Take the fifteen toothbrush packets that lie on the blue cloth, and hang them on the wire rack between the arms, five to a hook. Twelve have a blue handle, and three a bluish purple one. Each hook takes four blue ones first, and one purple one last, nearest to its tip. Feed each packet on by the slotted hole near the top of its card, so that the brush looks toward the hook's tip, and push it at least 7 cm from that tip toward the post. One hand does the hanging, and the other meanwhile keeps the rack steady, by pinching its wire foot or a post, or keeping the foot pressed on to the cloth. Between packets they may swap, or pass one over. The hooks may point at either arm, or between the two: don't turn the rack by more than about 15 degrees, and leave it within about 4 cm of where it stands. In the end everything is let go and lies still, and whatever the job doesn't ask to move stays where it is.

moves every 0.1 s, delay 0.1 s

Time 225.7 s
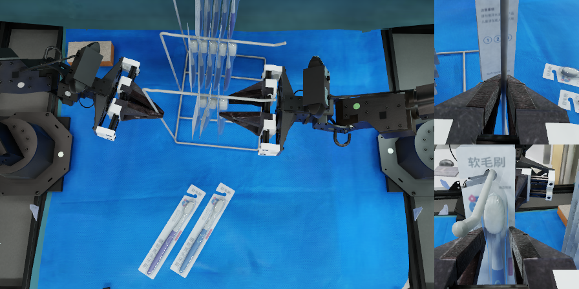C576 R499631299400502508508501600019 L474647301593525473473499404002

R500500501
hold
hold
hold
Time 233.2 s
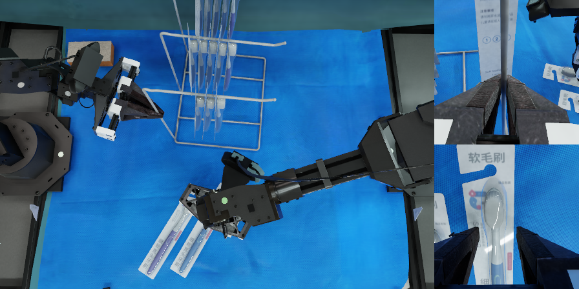C576 R499690256501600500586499449032 L474647301593525473473499404002

R498503501501500498493
R496500501500500500493
R497501500500500500495
R498503500
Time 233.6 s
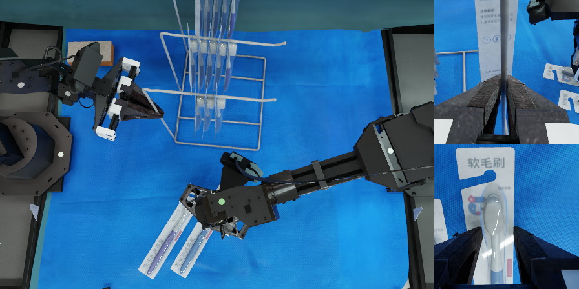C576 R499691256503600501586498449026 L474647301593525473473499404002

R498503500
R498503500
R498502500
R498502501
R498502501500500500482
R499501501500500500482
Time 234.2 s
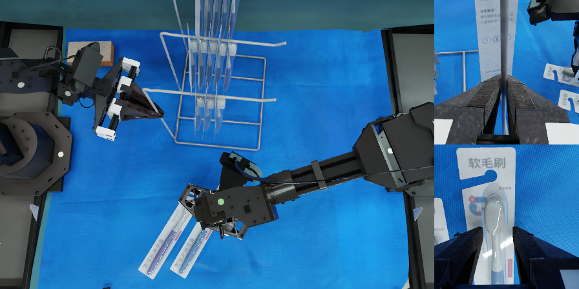C576 R499691256502600500586498449019 L474647301593525473473499404002

R500502500500500500489
R500502500500500500489
R500502500500500500489
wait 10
R500493500
R500485500
R504463503499495503490
R507443505498490508490
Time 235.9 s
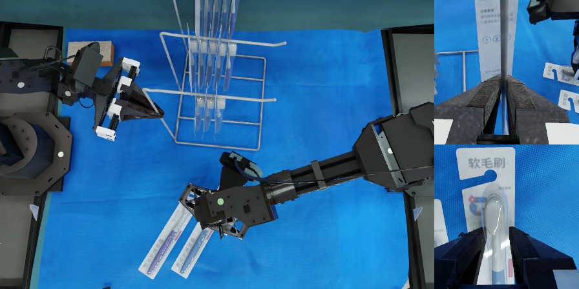C576 R500690256504600501587497450019 L474647301593525473473499404002

R516434513497480516490
R526439520497473520490
R530450529496471522490
R531457535496470522490
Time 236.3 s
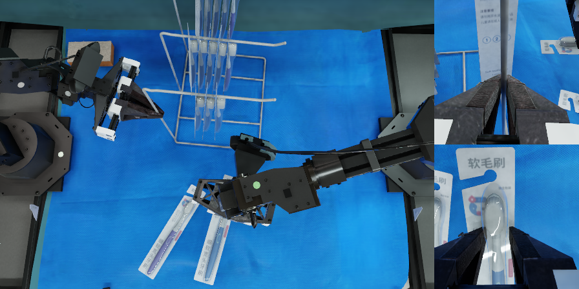C576 R508671261486599494597513480019 L474647301593525473473499404002

R527462538498473523490
R523464538499475524490
R521466534503477526490
R520468531507479528490
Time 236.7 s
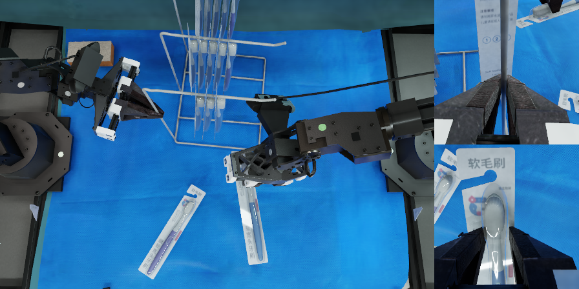C576 R517660274463592484591539515019 L474647301593525473473499404002

R520472525513481529490
R520476520516484529490
R518479518520485529490
R516481519522487528490
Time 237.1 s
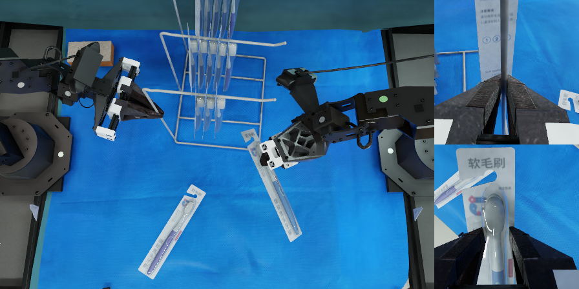C576 R524652281437577486566561544019 L474647301593525473473499404002

R513481520525489527490
R512481521526490526490
R510480521529491525490
R510478521529493524490
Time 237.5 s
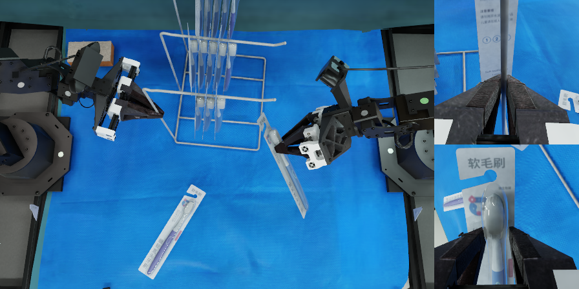C576 R528645288417555496536560571019 L474647301593525473473499404002

R510477520530494523490
R510476518531495523490
R510474516532496523490
R511474514532497522490
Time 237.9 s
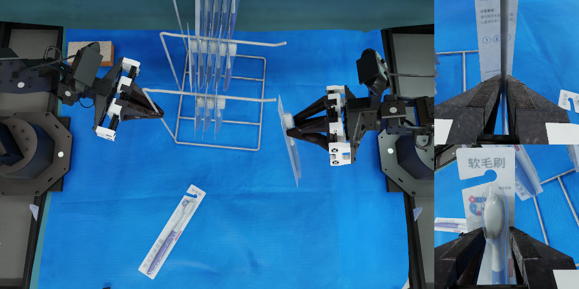C576 R531637294405529505516536592019 L474647301593525473473499404002

R507474511530499520490
R503474509528500518490
R489480505520500513490
R476485504512501508490
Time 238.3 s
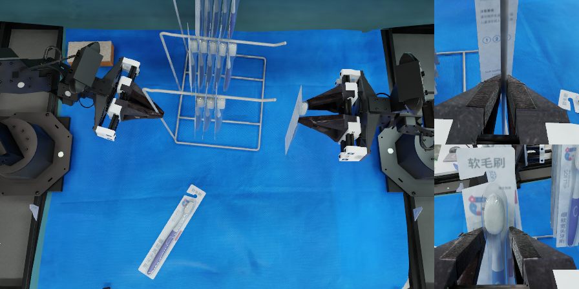C576 R532628297400505508508507599019 L474647301593525473473499404002

R475492503506501504490
R479492502503500503490
R487493502
R493495501
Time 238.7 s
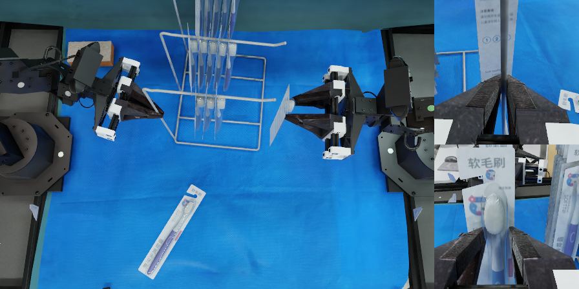C576 R526627297400503508508501600019 L474647301593525473473499404002

R496495502
R496495502
R496495502
R497494502
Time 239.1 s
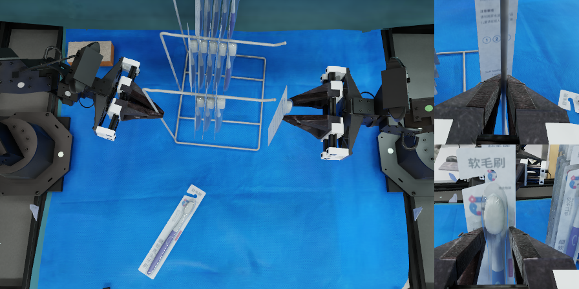C576 R525627297400502508508501600019 L474647301593525473473499404002

R498496502
R498497502
R499499501
hold
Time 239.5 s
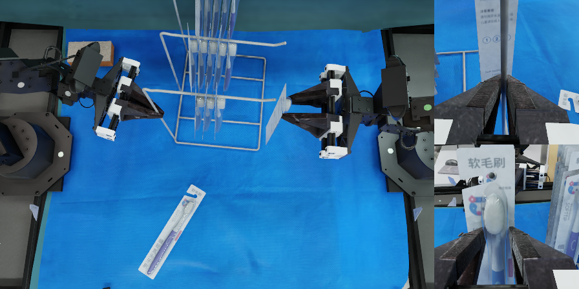C576 R525626297400501508508501600019 L474647301593525473473499404002

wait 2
R497502500
R493504500
R491503500
R491503500
